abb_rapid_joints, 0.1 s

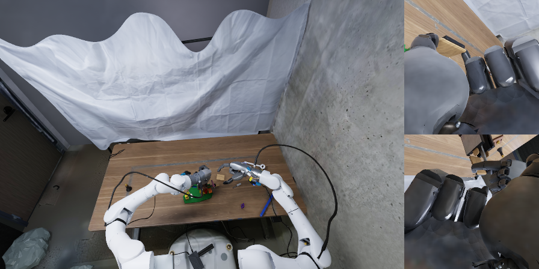R joints -69 -66 16 -115 25 14 38, 440 -162 332, -18 66 -73, -97 -26 1, 71, tips -80 -126 220, -80 -211 221, -31 -144 124, -10 -148 121, 4 -149 111. L joints 0 40 53 -126 84 -51 -29, 525 -34 274, 87 12 -49, 13 -99 -1, 43, tips -55 135 227, -53 190 229, -23 143 133, -4 147 129, 11 154 118. Camera -90 -40 1311, 67 -1 -75, -6 -100 -3
T_ROB_R: MoveAbsJ [-69.5,-66.3,16.0,-115.2,24.6,13.7,38.2], vmax, fine, tool0;
T_ROB_R: g_MoveTo 70.9;
T_ROB_R: Set_thumb [-79.6,-125.8,220.4];
T_ROB_R: Set_index [-79.6,-210.8,221.5];
T_ROB_R: Set_middle [-31.4,-143.9,124.3];
T_ROB_R: Set_ring [-9.9,-148.2,121.3];
T_ROB_R: Set_little [4.3,-149.5,110.8];
T_ROB_L: MoveAbsJ [0.4,39.5,53.2,-126.1,84.1,-50.7,-29.3], vmax, fine, tool0;
T_ROB_L: g_MoveTo 42.9;
T_ROB_L: Set_thumb [-54.9,135.2,227.5];
T_ROB_L: Set_index [-53.3,189.6,228.8];
T_ROB_L: Set_middle [-22.8,143.2,133.2];
T_ROB_L: Set_ring [-3.5,147.1,129.3];
T_ROB_L: Set_little [10.6,154.4,117.5];

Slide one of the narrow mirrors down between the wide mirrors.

T_ROB_R: g_MoveTo 72.0;
T_ROB_R: Set_thumb [-79.4,-126.4,220.5];
T_ROB_R: Set_index [-79.5,-210.5,221.5];
T_ROB_R: Set_middle [-31.4,-144.0,124.1];
T_ROB_R: Set_ring [-9.9,-148.0,121.6];
T_ROB_R: Set_little [4.2,-149.7,110.6];
T_ROB_L: MoveAbsJ [1.1,39.6,53.9,-125.9,84.6,-50.8,-28.8], vmax, fine, tool0;
T_ROB_L: g_MoveTo 0.0;
T_ROB_L: Set_thumb [-54.9,135.0,227.5];
T_ROB_L: Set_index [-53.2,189.4,228.8];
T_ROB_L: Set_middle [-22.8,143.3,133.0];
T_ROB_L: Set_little [10.5,154.5,117.4];
